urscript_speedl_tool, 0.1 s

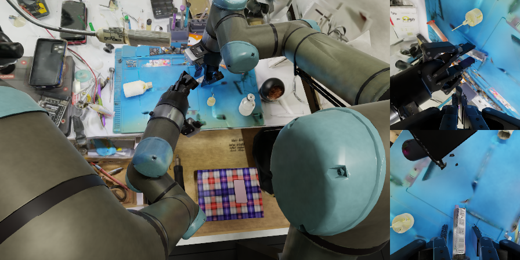R 66 756 438, -15 98 -9, -57 0 82, 35. L 9 652 380, 21 43 88, -67 72 -19, 6. Camera 776, 6 94 32, 100 -6 0

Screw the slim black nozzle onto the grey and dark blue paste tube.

speedl(in_tool([0.002, -0.002, 0.002, 0.00, 0.00, 0.00]), a=5) # right
rq_move(151) # right
speedl(in_tool([0.000, 0.000, 0.000, 0.00, 0.00, 0.00]), a=5) # left
rq_move(255) # left
